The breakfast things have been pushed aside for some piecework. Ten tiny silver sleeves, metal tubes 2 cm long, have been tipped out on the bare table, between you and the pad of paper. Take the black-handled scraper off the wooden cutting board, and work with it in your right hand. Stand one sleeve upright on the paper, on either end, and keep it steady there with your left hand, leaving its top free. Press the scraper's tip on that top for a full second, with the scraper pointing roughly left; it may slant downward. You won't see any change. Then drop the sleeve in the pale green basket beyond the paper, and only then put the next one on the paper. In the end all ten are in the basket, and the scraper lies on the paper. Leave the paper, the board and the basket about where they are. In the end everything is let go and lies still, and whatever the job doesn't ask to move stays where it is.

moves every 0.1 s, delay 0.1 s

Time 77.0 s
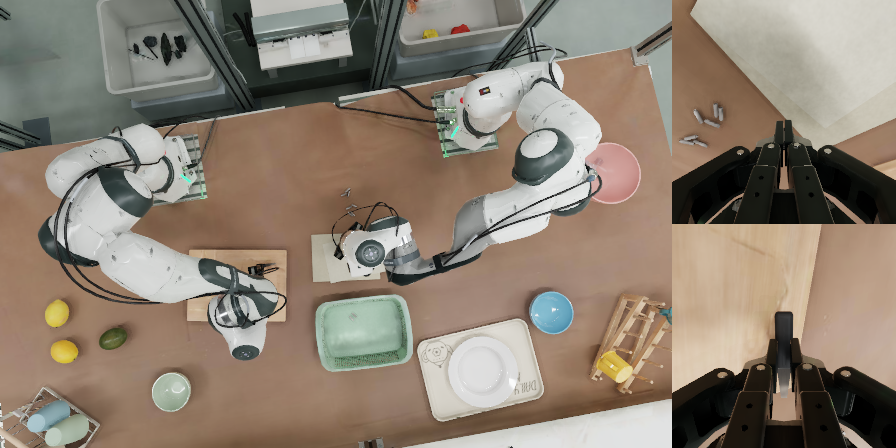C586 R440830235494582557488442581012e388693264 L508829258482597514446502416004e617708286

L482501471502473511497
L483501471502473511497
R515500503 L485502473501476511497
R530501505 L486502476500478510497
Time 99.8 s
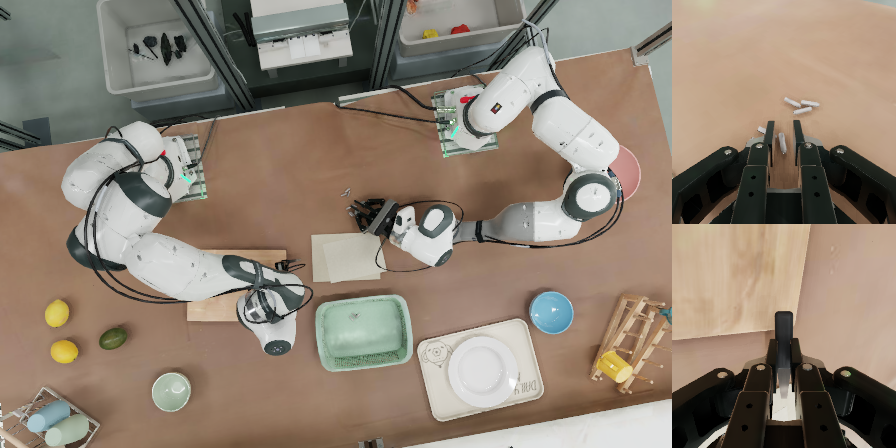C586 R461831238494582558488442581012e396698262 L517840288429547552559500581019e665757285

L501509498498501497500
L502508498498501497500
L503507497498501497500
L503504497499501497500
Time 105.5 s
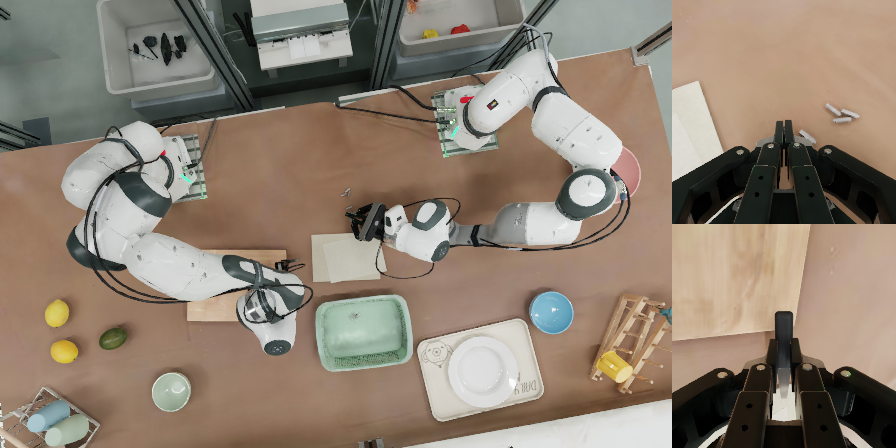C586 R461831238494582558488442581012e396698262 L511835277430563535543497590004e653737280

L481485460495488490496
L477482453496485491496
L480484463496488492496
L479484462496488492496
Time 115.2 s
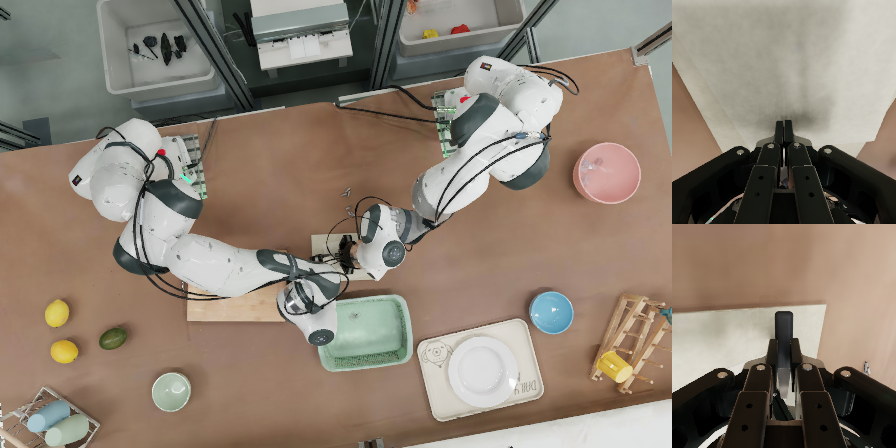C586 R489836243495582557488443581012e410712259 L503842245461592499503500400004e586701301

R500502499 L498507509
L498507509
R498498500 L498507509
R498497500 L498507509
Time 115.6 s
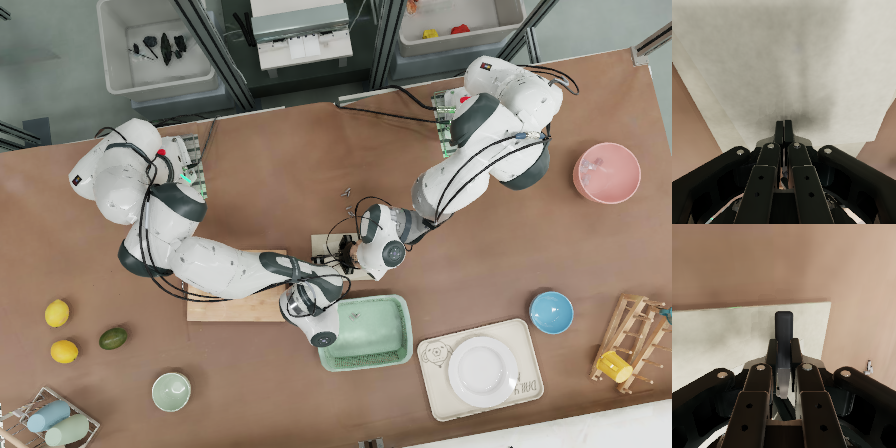C586 R489837242494581558488442580012e411714258 L503842245461592499503500400004e586701301

R498497500 L498507509
R498498500 L498507509
R497498500 L498507509
R497498500 L498507509
R497498500 L498507509
R498498500 L498507509
R497499501 L498507509
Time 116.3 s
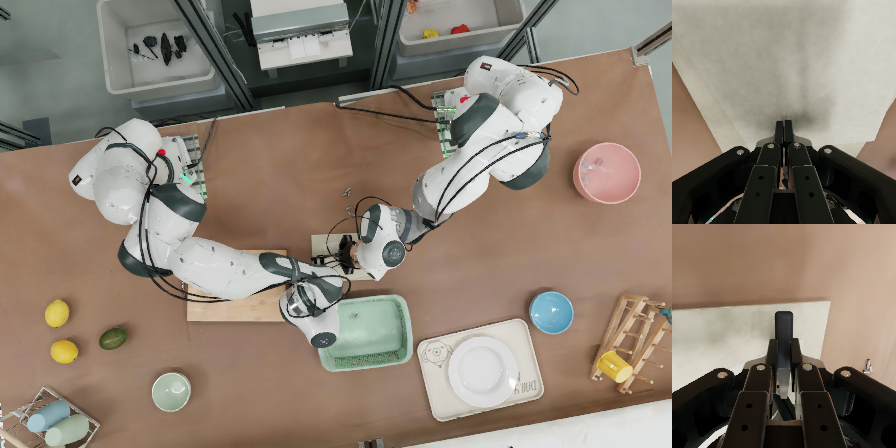C586 R489837242494581558488442580012e411714258 L503842245461592499503500400004e586701301

R498499501 L498507509
R498499501 L498507509
R498499501 L498507509
R498500501 L498507509
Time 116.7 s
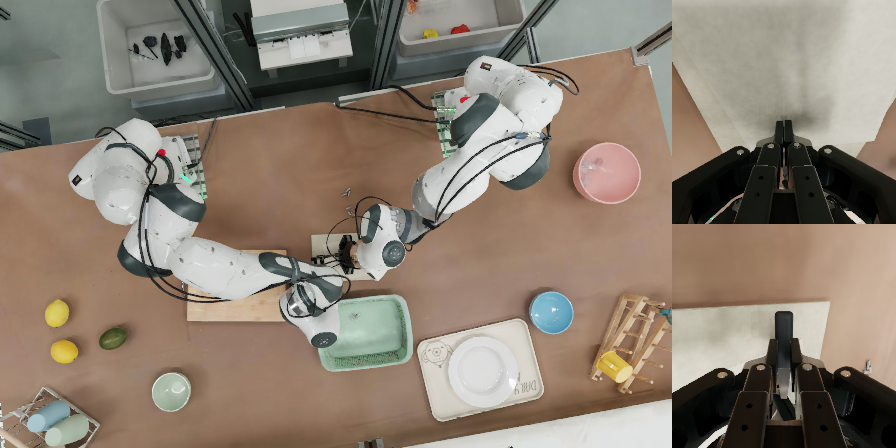C586 R489836242494582558488442581012e410714258 L503842245461592499503500400004e586701301

R498500501 L498507509
R498501501 L498507509
R498501501 L498507509
R500502500 L498507509
R502504500 L498507509
R503505499 L498507509
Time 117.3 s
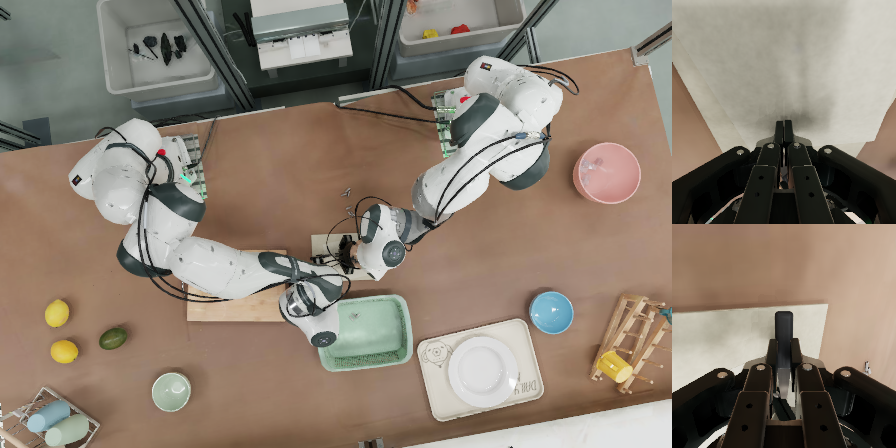C586 R489837243493581558488442580012e410714258 L503842245461592499503500400004e586701301

R505507499 L498507509
R505507499 L498507509
R505507499 L498507509
R503507498 L498507509
R502507498 L498507509
R502507498 L498507509
R503507498 L498507509
R503507498 L498507509
R503506497 L498507509
R503506497 L498507509
R503505498 L498507509
R503504498 L498507509
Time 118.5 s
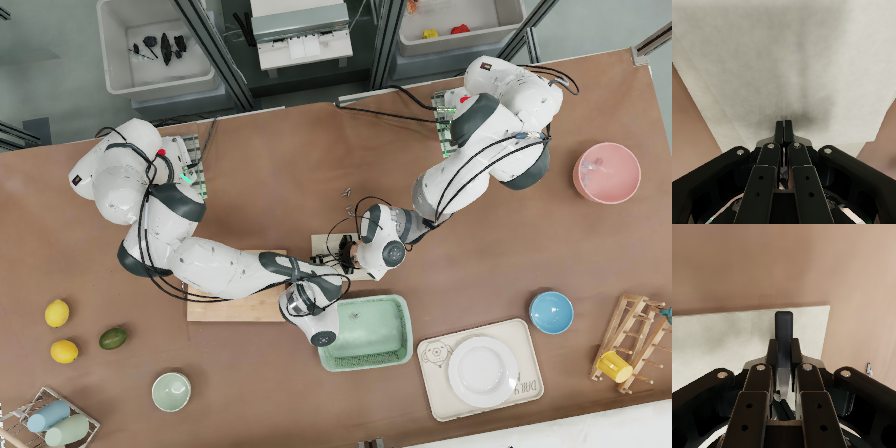C586 R489837243494581558488442581012e410714258 L503842245461592499503500400004e586701301

R503504498 L498507509
R503503498 L498507509
R503503498 L498507509
R503503498 L498507509
R503503498 L498507509
R503503498 L498507509
R503503498 L498507509
R503503498 L498507509
R503503498 L498507509
R503503498 L498507509
R503503498 L498507509
R498495497 L497503509
R493488496 L497500509
R479484494 L500487507500505498497
R464481492 L502474506500510495497
R462482493 L503472506500510495497
R454481496 L504463493499512493497
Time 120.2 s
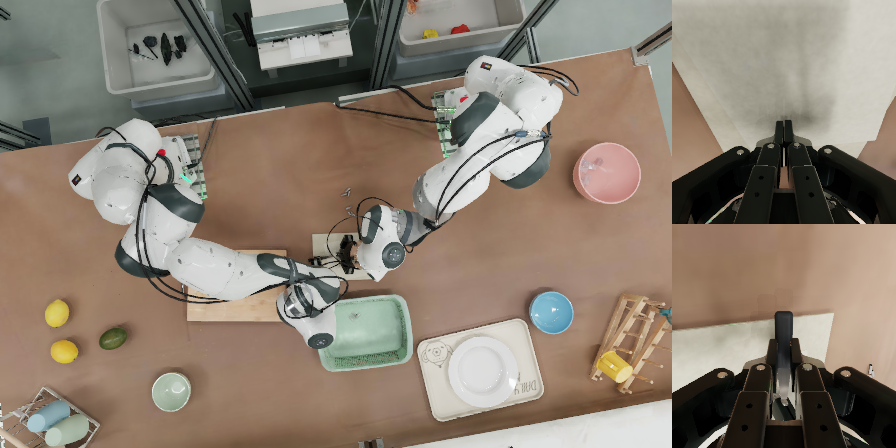C586 R484837240494582557489442581012e408712258 L506841245464593502498501400004e587700302

R451481500 L503457482498514492497
R450482503 L502456476498514492497
R448482504 L502456468497515492497
R447482504 L502460465496515491497
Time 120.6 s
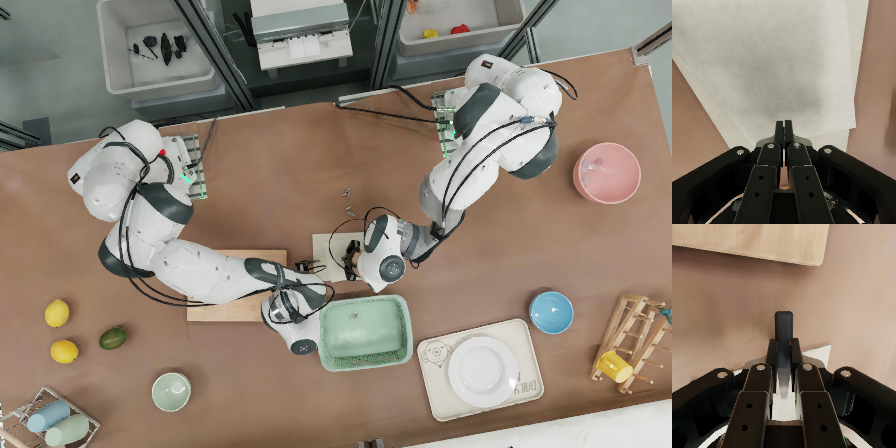C586 R473836237494582558489442581012e403707258 L510833239472596506483502401004e588697305

R447482503 L501464464496516491497
R447482503 L500466463496516491497
R446483503 L499467461496517491497
R448483503 L498470460495518491497
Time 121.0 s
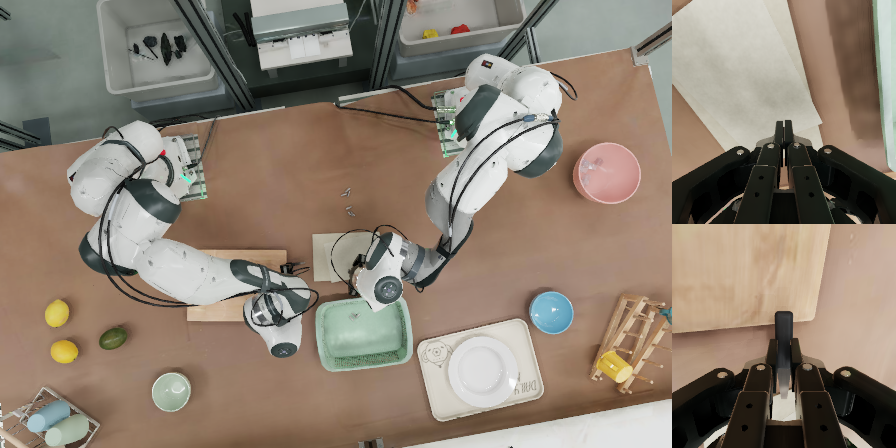C586 R462835236494581558489442581012e399702259 L515825230481598507471502404004e589697305

R461484505 L496474456494518491497
R474485507 L495478453494519492497
R484486508 L494481453494518492497
R489487509 L493486451494518492497
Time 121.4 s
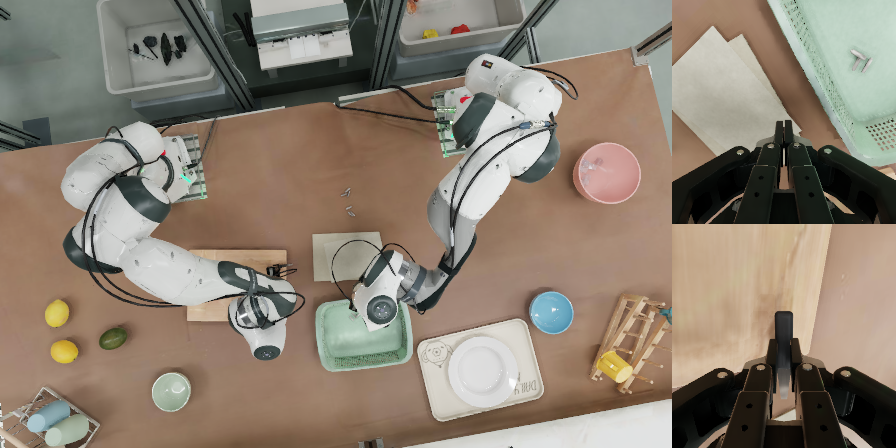C586 R453834235494581558489442581012e395698261 L519818216492600505454501411004e588701301

R491489507 L492490448493518492497
R494491505 L491492446493518492497
R497494502 L489493459494513494497
R499498500 L488500460494514494497
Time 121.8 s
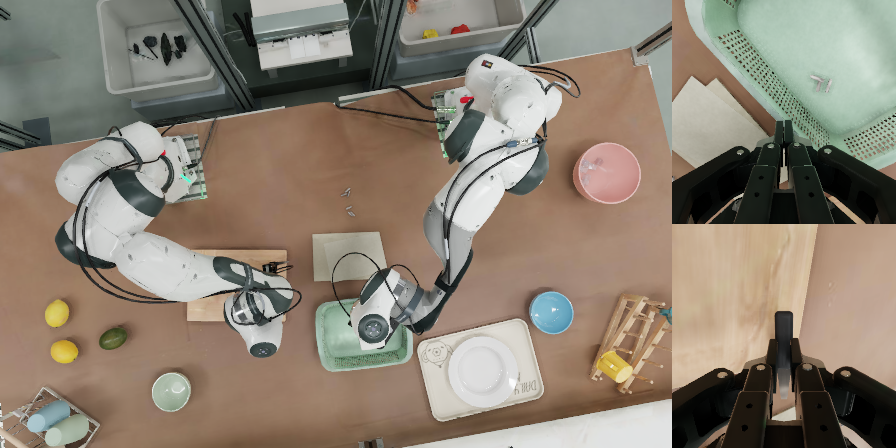C586 R451831237494582557488442581012e393696263 L522817205500600502442501418004e585707296

L489506459493516493497
R501503498 L489508460492517493497
R502503498 L487517464492517493497
R502503499 L486525469491516494497
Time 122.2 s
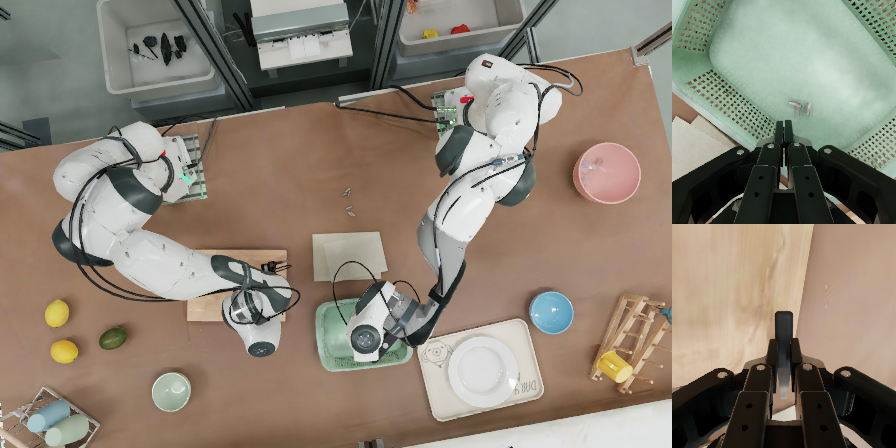C586 R450830237494582557488443581012e393695264 L523821194506600497432502427004e583715291

R503503499 L485522476492514495497
R503503499 L483512482493510497497
R503503499 L483499486494507499497
R503502499 L482476495492508498514
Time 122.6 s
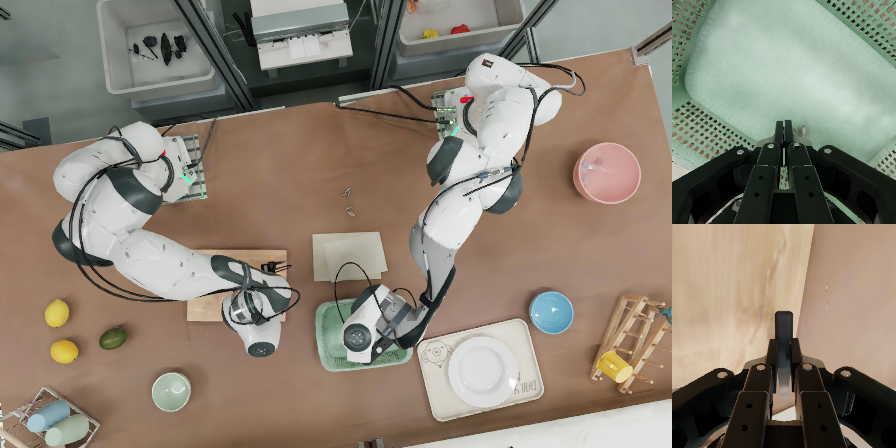C586 R450830237494582557488443581012e393695264 L523831190510599493424503435004e580722289

R503502499 L482458503489511496512
R503500499 L481446511488513494512e491459532
R503499499 L482447528487515493500e492447542
R503499499 L484453541486516493500
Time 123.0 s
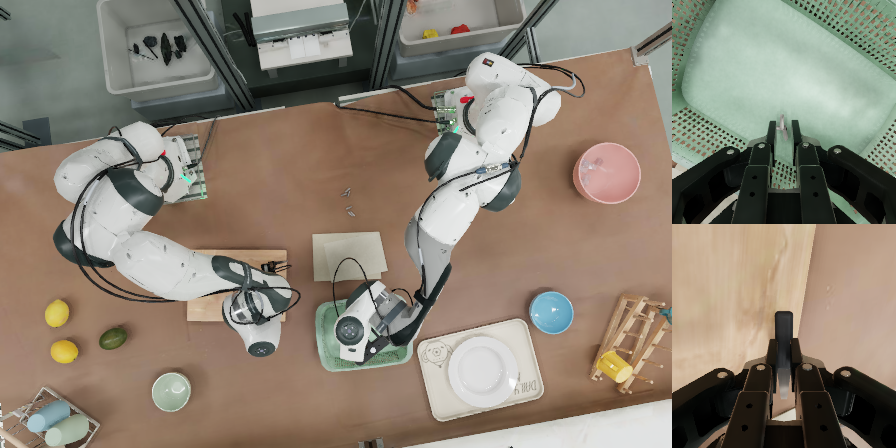C586 R450831237494582557488442581012e393695263 L520824190514598483419502442016e578718293

R503499499 L486462548486516493500
R502499500 L489472554487514494500
L491478557487513495500
L491481557487512497500
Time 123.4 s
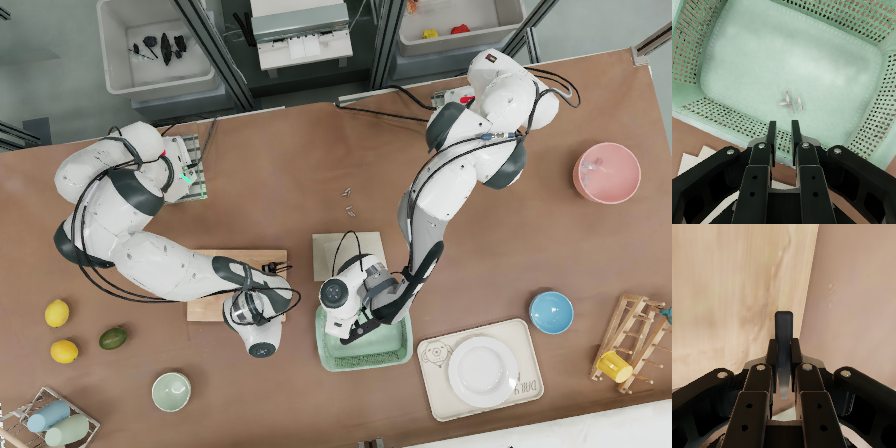C586 R451831236494582557488443581012e393695263 L517818200518594471412503453016e576707303

R500499502 L492482546489509499500
R500499502 L493484546490508500500
R500499502 L493484546491508500500
R500499502 L493486550490509500500
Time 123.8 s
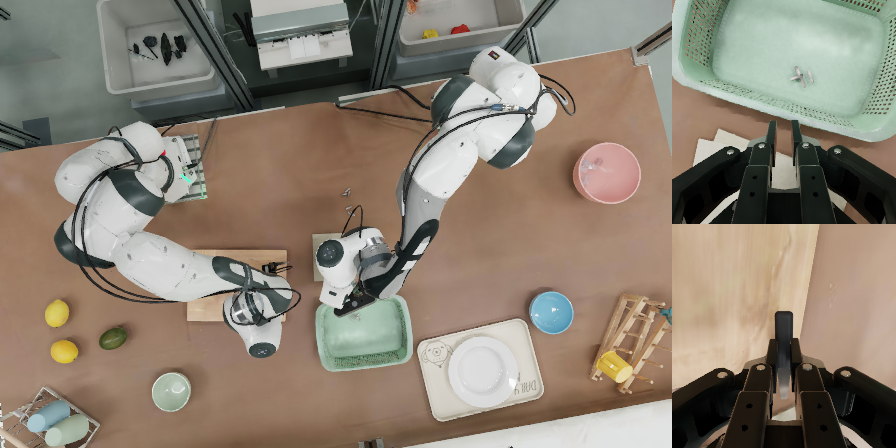C586 R451831236494582557488443581012e393695263 L517817213519590461408503462016e577699312

R500499502 L492486543492508501500
R500499502 L492487546492507501500
L492488547492507502500
L492489551491508502500
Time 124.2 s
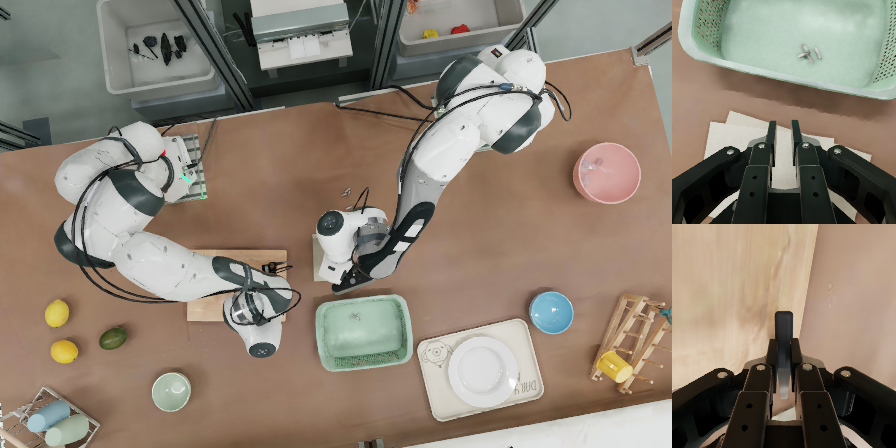C586 R450831237494582557488442581012e393695263 L517818226519587454405504468016e578693319

L492489544493507502500
L492489546493507502500
L492488547493507503500
L492489550492508503500
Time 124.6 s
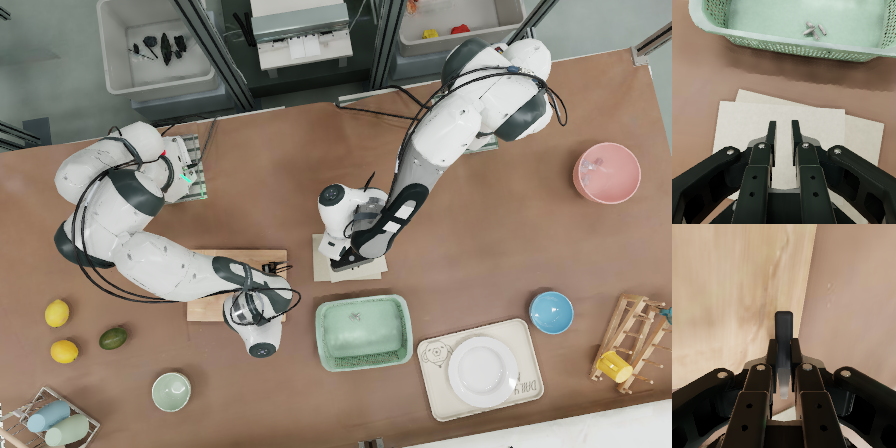C586 R451831237494582558488442581012e393695263 L517820238518583448404505473016e580690325

L491489543494507503500
L491490545493509504500
L491491545492511503500
L492492550491512503500
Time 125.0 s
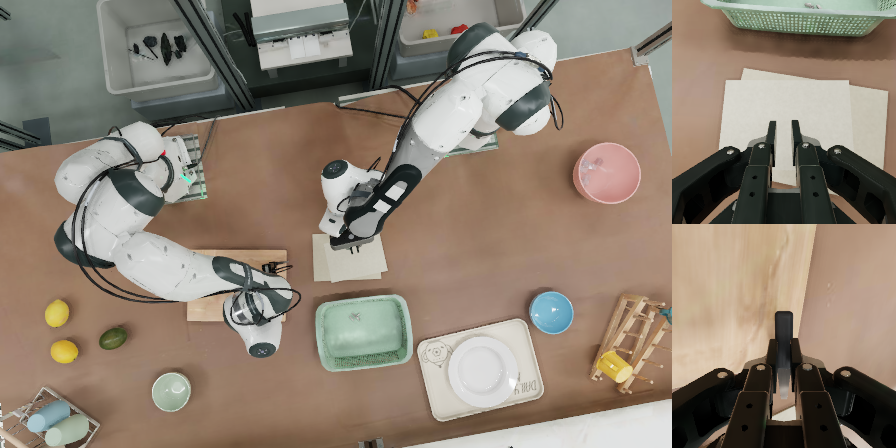C586 R451831237494582558488442581012e393695263 L517821250515580442402504480016e581687330

L491492544493510504500
L491493545493512504500
L491493545492515504500
L491495548491516504500
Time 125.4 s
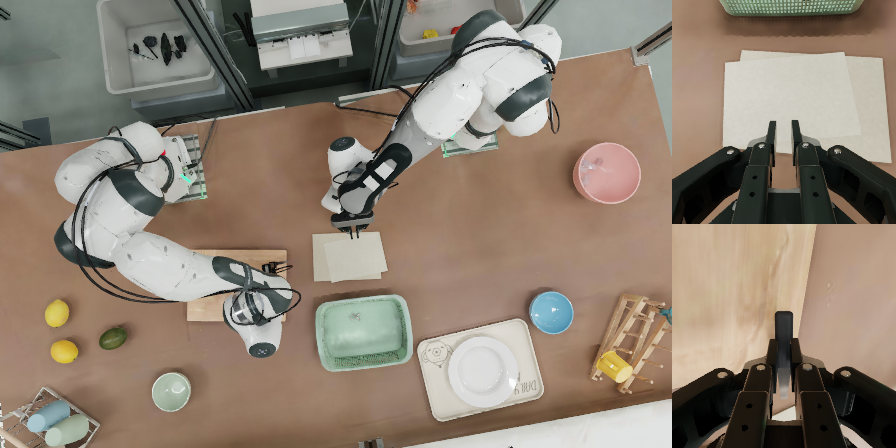C586 R451831237494582558488442581012e393695263 L517824261509575435400504491016e582685334

L491497553490518504500
L490498555490520505500
L490495547490518505500
L491495547490518505500
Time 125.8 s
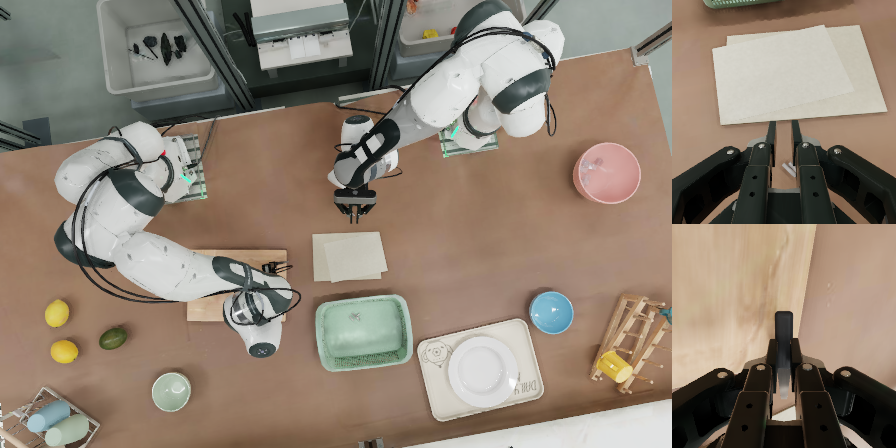C586 R451831237494582558488442581012e393695263 L517828273498571429400503507016e582685338

L490495547490519505500
L490493542491517506500
L490495545491518507500
L489496546490519507500
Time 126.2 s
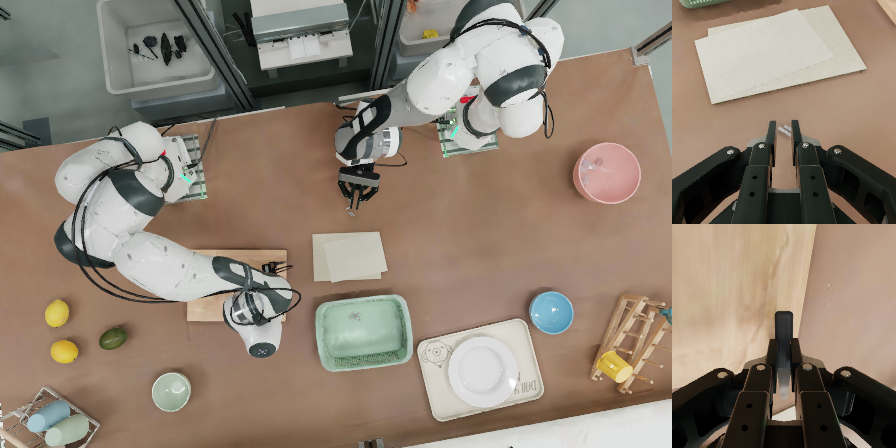C586 R451831237494582558488442581012e393695263 L517832286483564425403504525016e581685342

L489496542491518507500
L489499540492517507500
L489502536494515507500
L489504530495513507500
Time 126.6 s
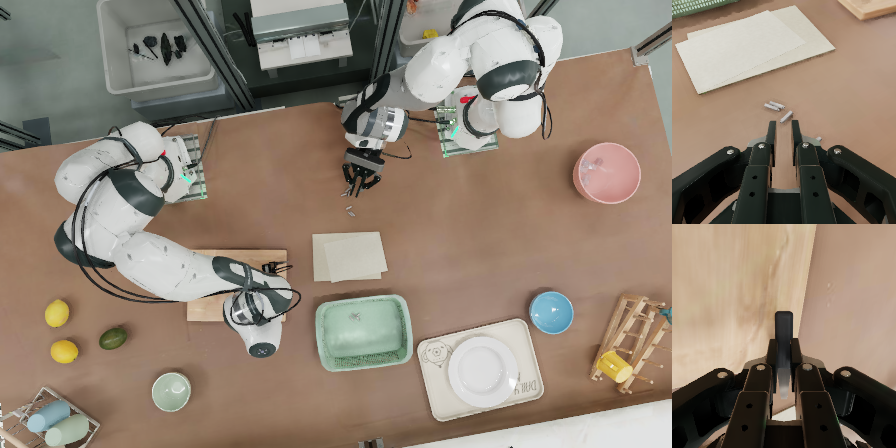C586 R451831237494582558488442581012e393695263 L517833297469556423408504540016e580685342

L491505524497510506500e498511450
L491505519498508506500e498512450
L490507514499506506500e496514456
L489508512500504505500
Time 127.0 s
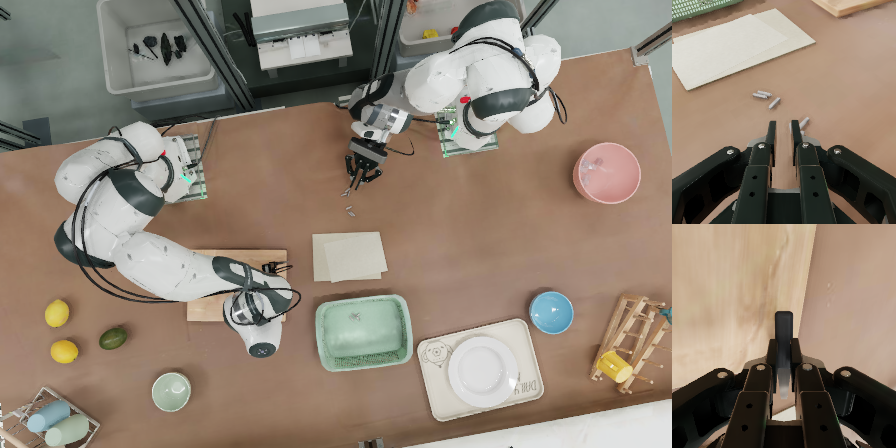C586 R451831237494582558488442581012e393695263 L518834301463552423411504546016e579687335

L489509511500504505500
L487507511500504505500
L486506511500503505500
L486504509501502505500
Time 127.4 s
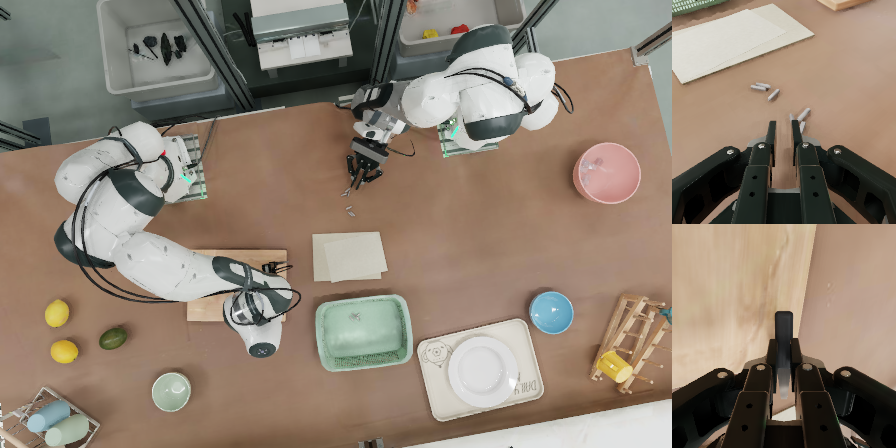C586 R451831237494582558488442581012e393695263 L519838302461551423412504547016e577691326

L485500509501502505500e497509484
L484497508501502505500e499506487
L484496507501502505500
L485496506501503505500
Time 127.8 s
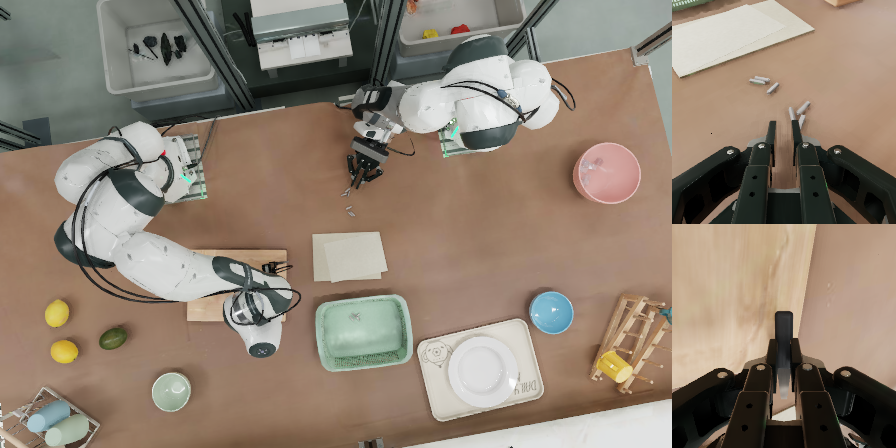C586 R451831237494582558488442581012e393695263 L519840302462551423412504547016e576693322

L485495506500503504500
L488496506500502504500
L492497504500501503500
L496499503
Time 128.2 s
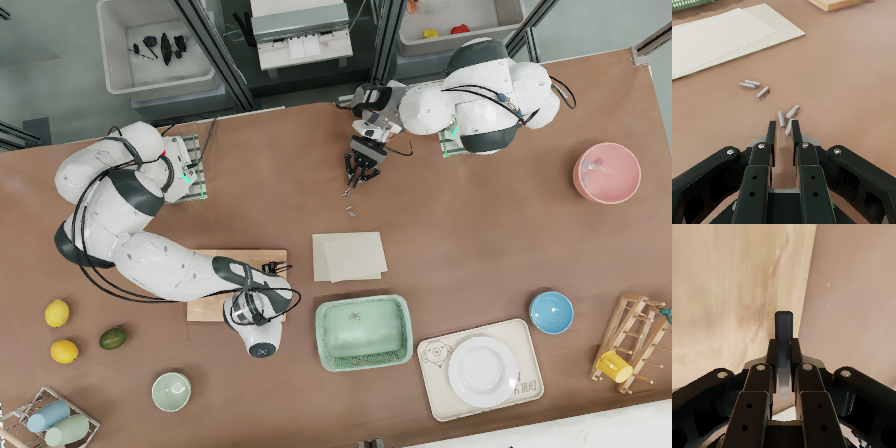C586 R451831237494582558488442581012e393695263 L515838303458550424413501549016e576694321

hold
hold
hold
hold
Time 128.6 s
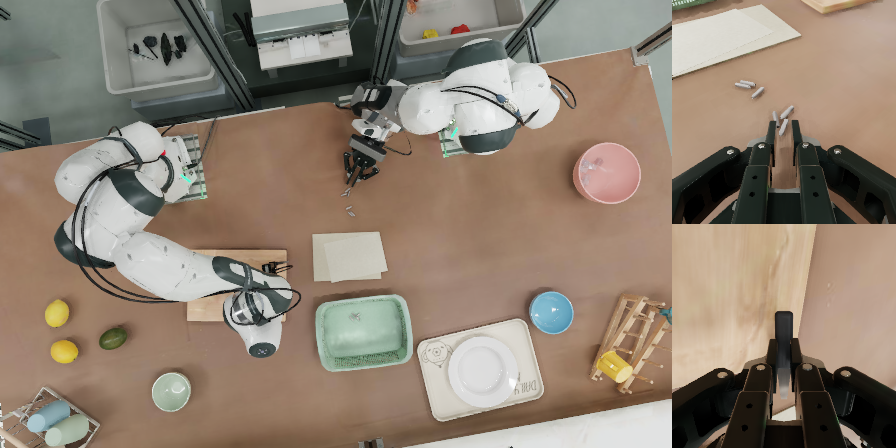C586 R451831237494582558488442581012e393695263 L515838304457550424413500549016e576694321

hold
L498502495
L496504491
L496504491
L496506489e503511477
L497507490e504513472
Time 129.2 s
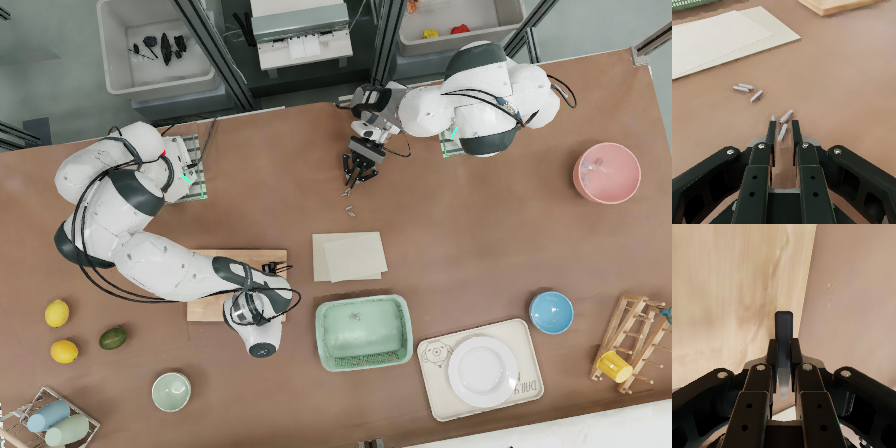C586 R451831237494582558488442581012e393695263 L513838302457549424413499549016e576695319

L497508490
L498509493501500497500
L498508496500501497500
L497507499499501497500e504516475
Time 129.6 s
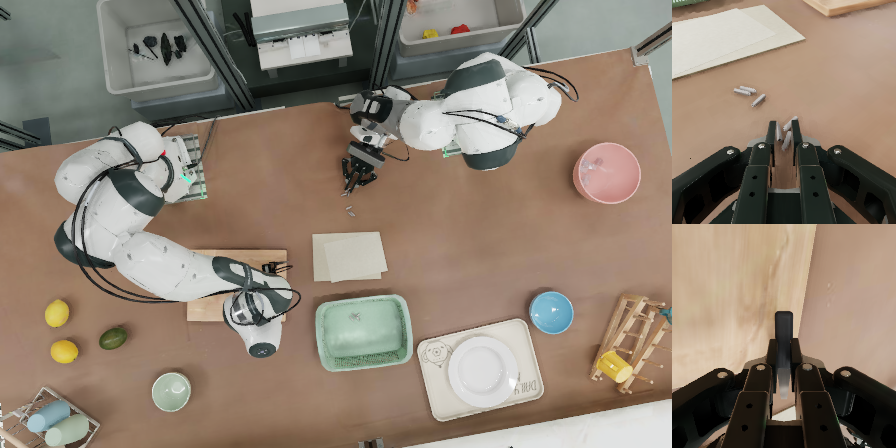C586 R451831237494582558488442581012e393695263 L513841299457550425412497548016e577698312

L498506501499502497500e505517473
L499507502499501497500
L502508501500501496500
L502506501500501496500e503510486
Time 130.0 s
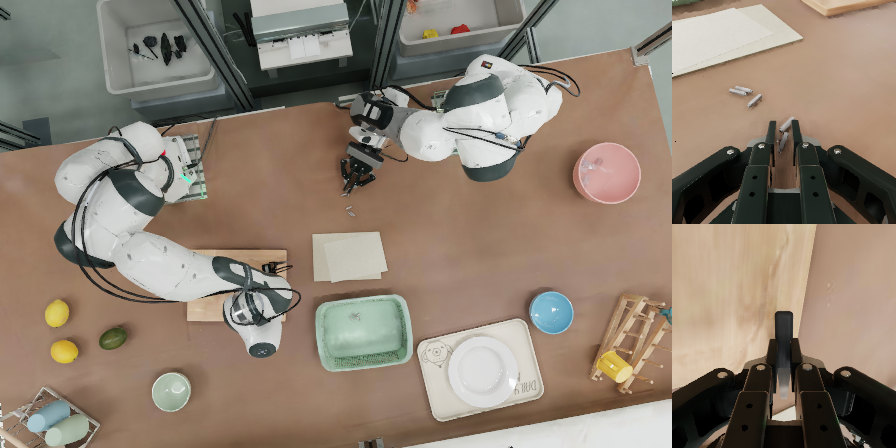C586 R451831237494582558488442581012e393695263 L512842299457549424412497548016e578702307

L500503501499502497500e502505492
L500500501499502497500
L500500501499502497500
L500500501499501497500
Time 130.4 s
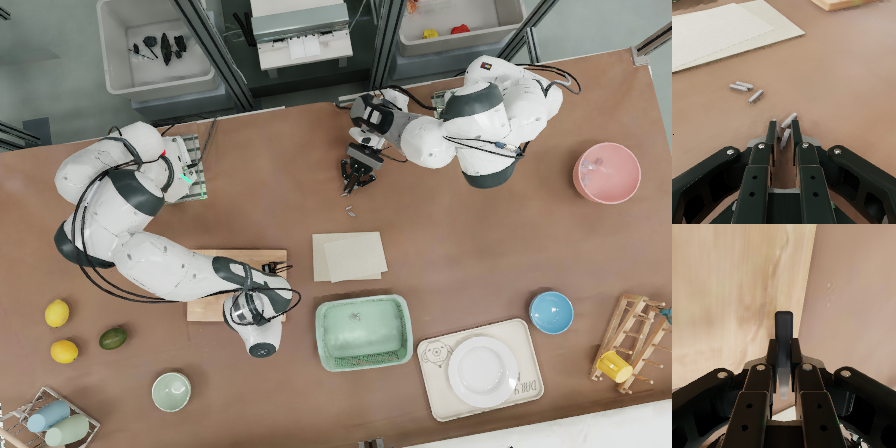C586 R451831237494582558488442581012e393695263 L512842299457550425413498548016e578703305

L501502501
L501503500
L502504500500500499484e503509488
L502503499500499500484e503509488
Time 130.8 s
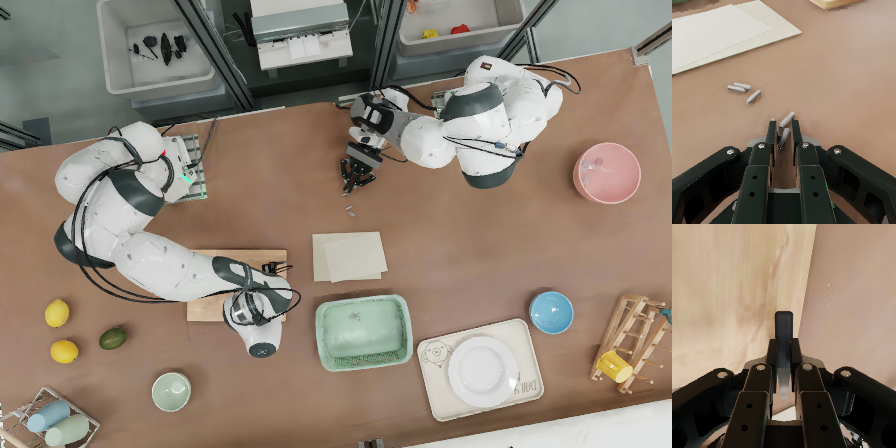C586 R451831237494582558488442581012e393695263 L512842299457550425413500550014e578704304

L502503499500499500486
L502503500501499500491
L502503500501500500491
L502503500501500499491
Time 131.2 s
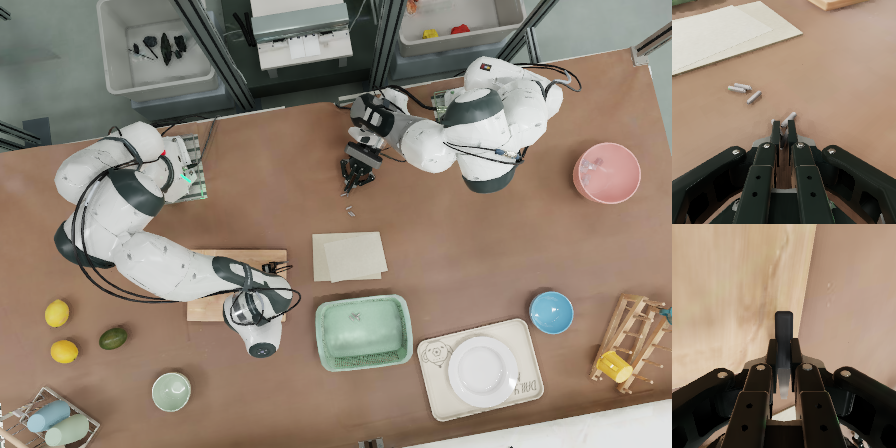C586 R451831237494582558488442581012e393695263 L512842299457550424413500549009e579705302

L502503500
L502503500
L502503500
L502503500
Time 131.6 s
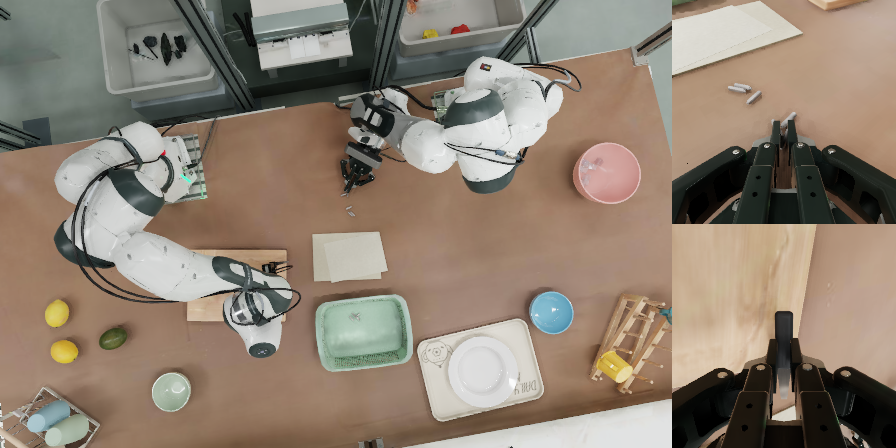C586 R451831237494582558488442581012e393695263 L512842299457550424413500549009e579705302

L502503500
L502503500
L502503500
L502503500
L502503500
L502503500
L502503500
L502503500
L502503500501500500514
L502503500501500500509
L502503500501500500509
L501502500
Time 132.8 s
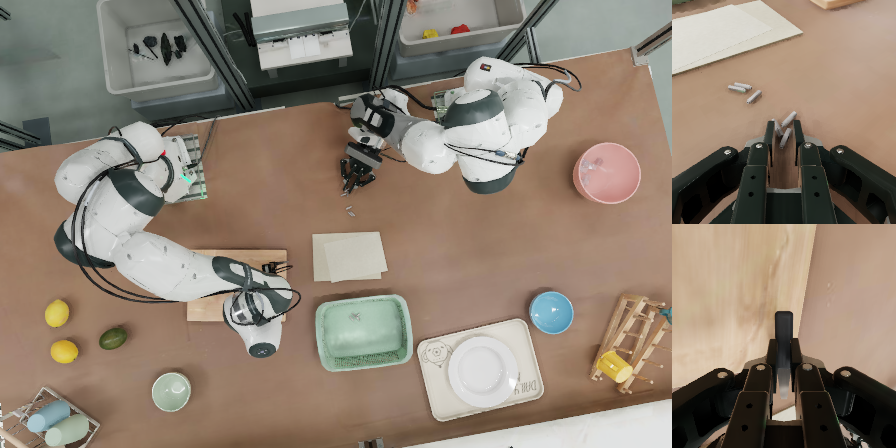C586 R451831237494582558488442581012e393695263 L512842299457550424413500549019e579705302

L502502501
L502502501
L502502501
L502502501
L502502501
L502502501
L502499502
L503495504
L505492507e510500493
L507489510e513500490
L507488511
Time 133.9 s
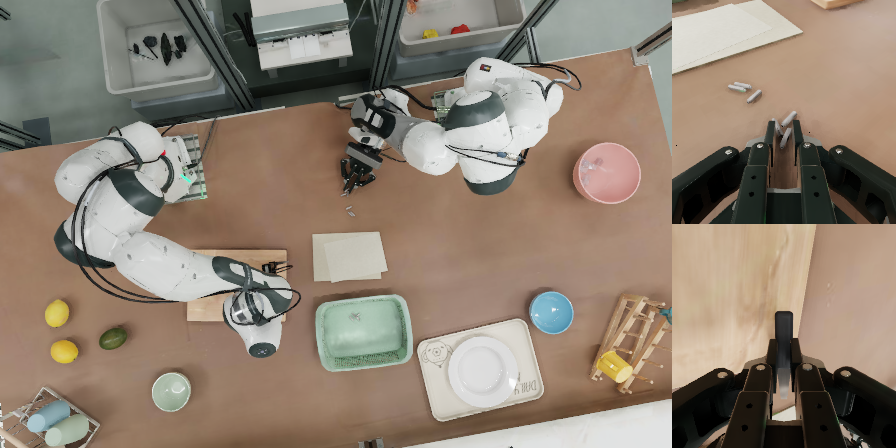C586 R451831237494582558488442581012e393695263 L513842301457551426413499550018e581706300

L506487508
L505486506497499500500e509506488
L504485506496499500500e508508488
L504487504496499500500
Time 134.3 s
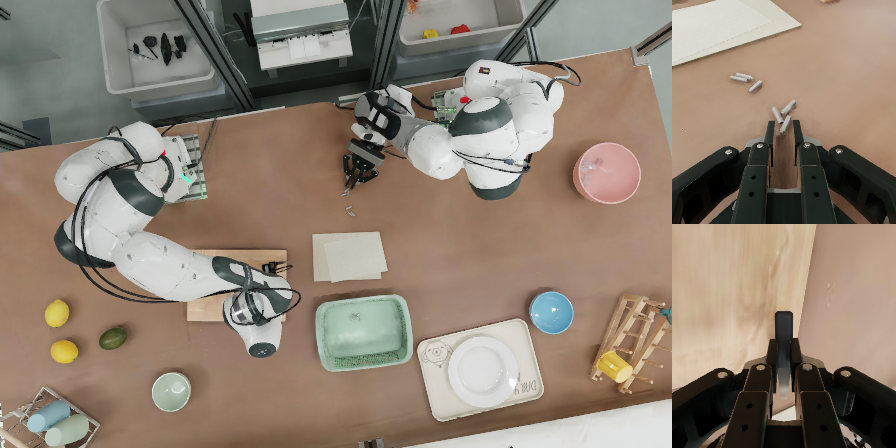C586 R451831237494582558488442581012e393695263 L514841304457552427413499550018e583707298

L503490501497499500500
L502491499497499500500e504505493
L500490498496499501500e503503496
L499489498496500501500
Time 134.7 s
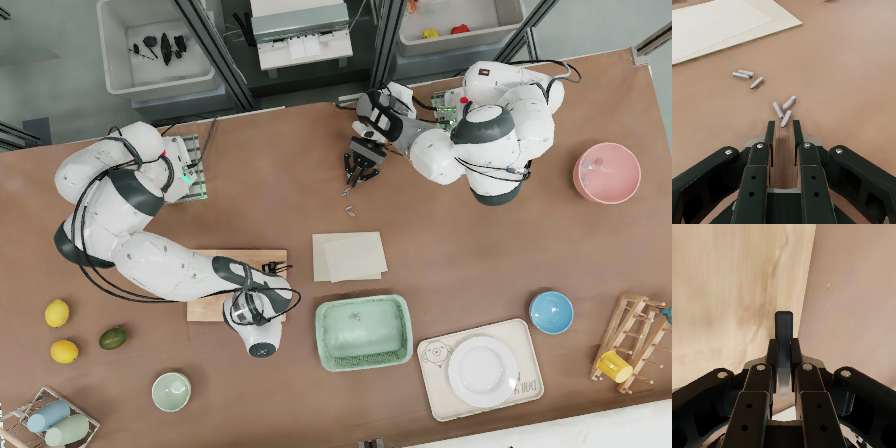C586 R451831237494582558488442581012e393695263 L515841304458553426413499549018e585709295

L499489498496500501500
L499491499497500501500
L500493499
L501496499
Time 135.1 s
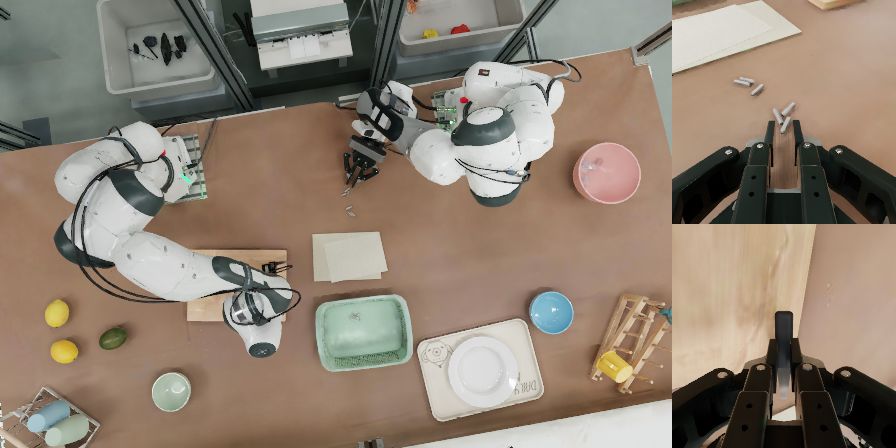C586 R451831237494582558488442581012e393695263 L515839304457551425413500549018e585709295

hold
hold
hold
hold
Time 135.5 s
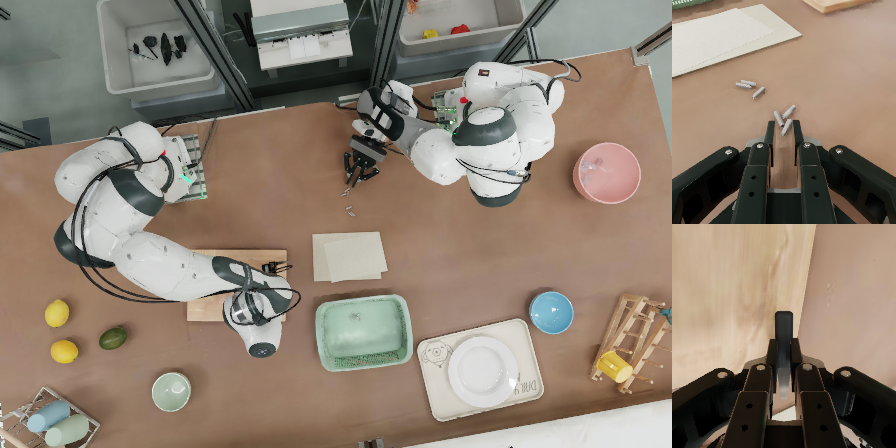C586 R451831237494582558488442581012e393695263 L515838304457550425413500549018e586709294

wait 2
L501493492500501500494
L502486484500502500494
L504488474500509500495
L504491468500515500500e548473502
L508495469499516500500e543474505
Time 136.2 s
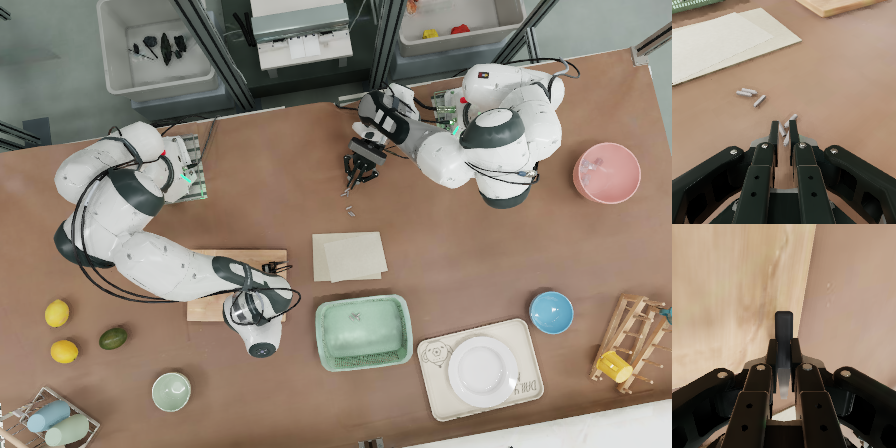C586 R451831237494582558488442581012e393695263 L514836299453550428416499554012e593707293

L511499473499516499500
L509501480499516499500
L504501485499516499500
L502499488498513499500
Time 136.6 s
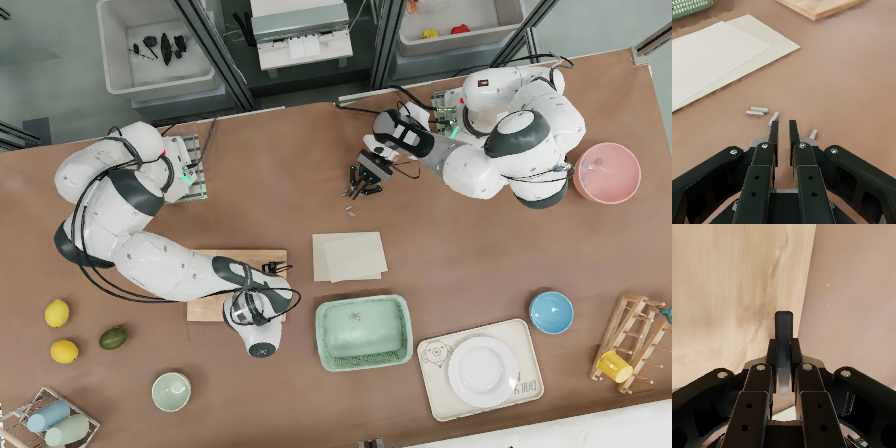C586 R451831237494582558488442581012e393695263 L516837292443551436425499566012e604703292

L502499490498511499500
L501500491498510500500
L501502490499510500500
L498500488499510501500
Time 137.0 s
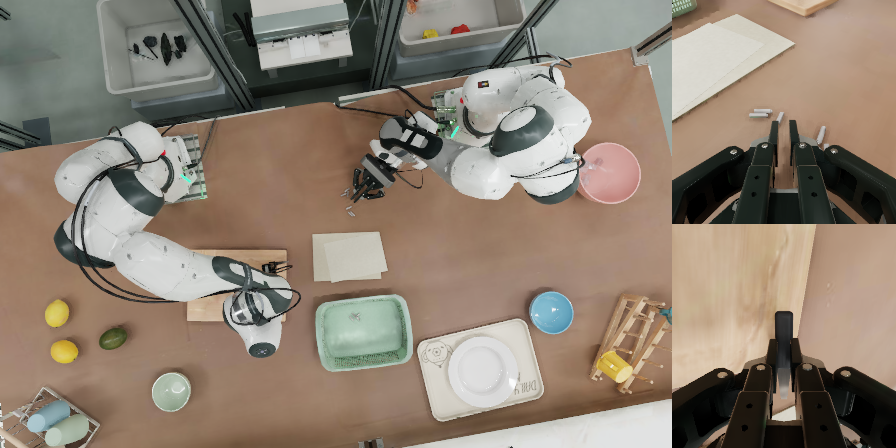C586 R451831237494582558488442581012e393695263 L520841291439553441430500572012e602699298

L488489488497507501500e441460582
L484483490498505501500e461469566
L486484490
L493489489
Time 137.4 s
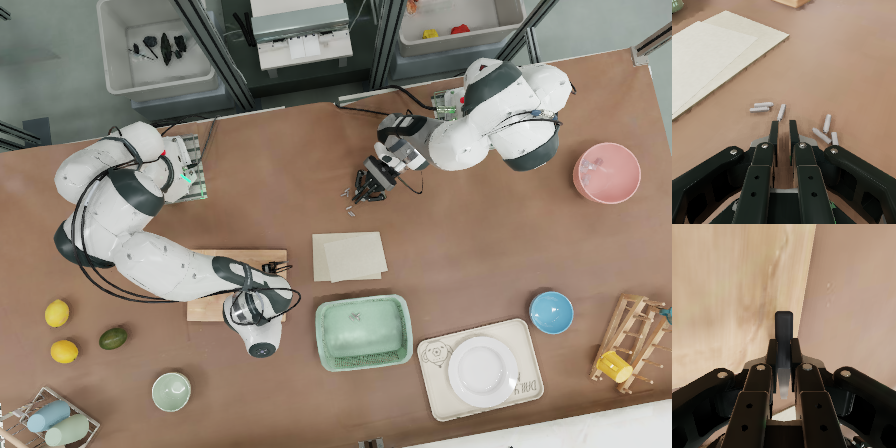C586 R451831237494582558488442581012e393695263 L517840291434550444437503578012e589692311

L499495488
L500498489502497500500
L498497491502498501500
L497496494
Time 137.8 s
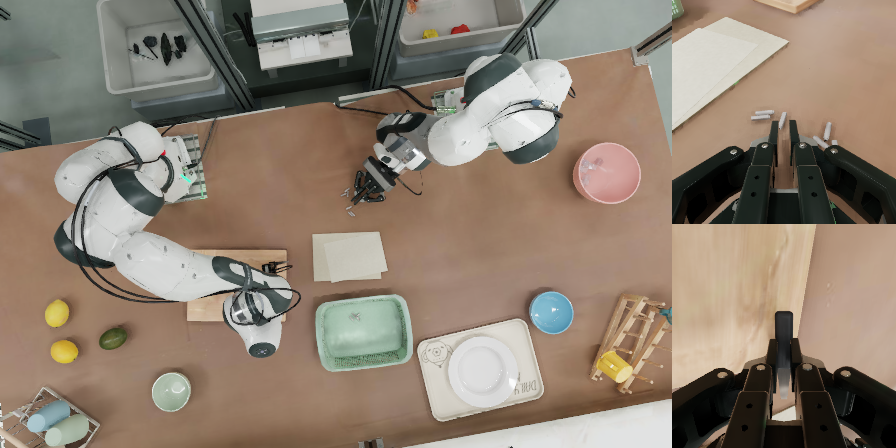C586 R451831237494582558488442581012e393695263 L518840288435551444436503577012e589690314

L496495497
L497495500
L499496501
L501497501
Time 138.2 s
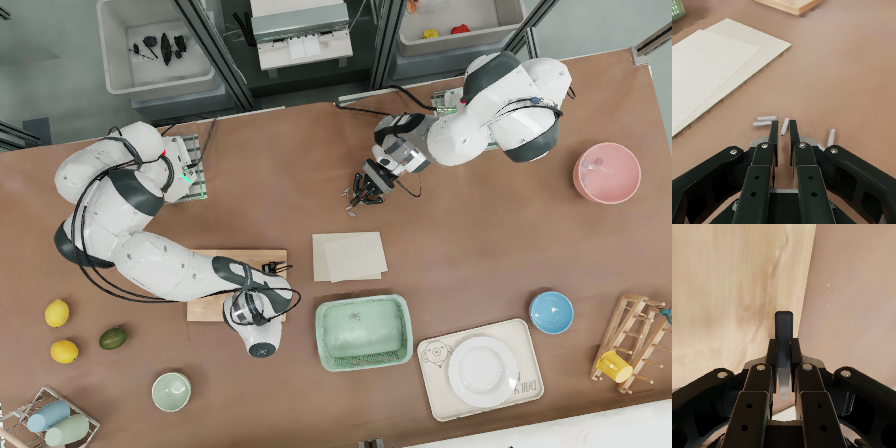C586 R451831237494582558488442581012e393695263 L516839288435551444436503577012e588690315

L502499500
L503500500
L504501500
L503502500
